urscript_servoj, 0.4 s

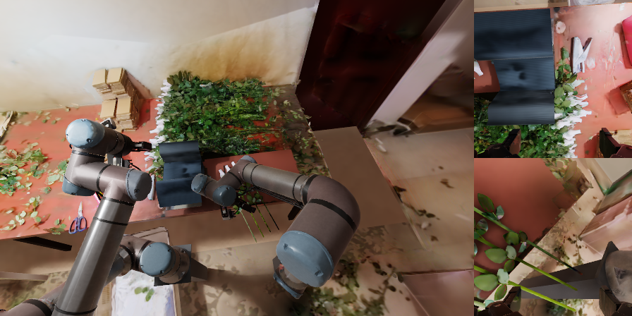R joints 133 -83 119 -90 -113 -84, 202 -70 114, -13 -64 -75, -66 -51 55, 87. L joints 71 -125 113 -102 -81 -14, 377 361 415, 45 1 -89, 3 100 2, 88. Camera -127 -3 1103, 52 -3 -85, -10 -100 -2
servoj([2.3268, -1.4429, 2.0765, -1.5788, -1.9640, -1.4734]) # right
rq_move(1) # right
servoj([1.2398, -2.1878, 1.9727, -1.7848, -1.4129, -0.2521]) # left
rq_move(0) # left

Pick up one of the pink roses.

servoj([2.4456, -1.3915, 2.0939, -1.5765, -2.0251, -1.5310]) # right
